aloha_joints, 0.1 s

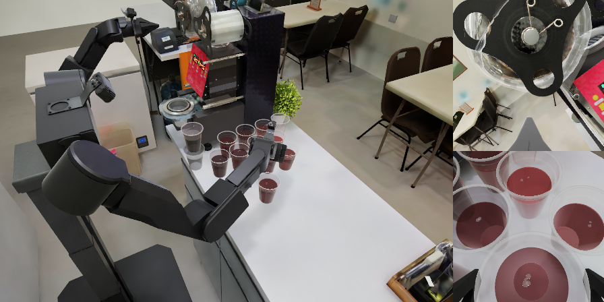R joints -42 4 23 -66 -23 22 59, 612 -28 128, 54 48 -69, 67 -74 1, 87. L joints -8 -64 51 107 49 -35 -33, 378 491 488, 99 -16 0, -13 -79 -61, 0. Camera 69 -706 882, 35 66 -66, 89 -46 0
[-0.147, -1.114, 0.897, 1.859, 0.855, -0.608, -0.583, 0.00, -0.726, 0.067, 0.397, -1.151, -0.406, 0.390, 1.023, 0.87]

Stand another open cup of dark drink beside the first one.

[-0.147, -1.114, 0.897, 1.859, 0.855, -0.608, -0.583, 0.00, -0.729, 0.067, 0.388, -1.173, -0.414, 0.387, 1.026, 0.85]
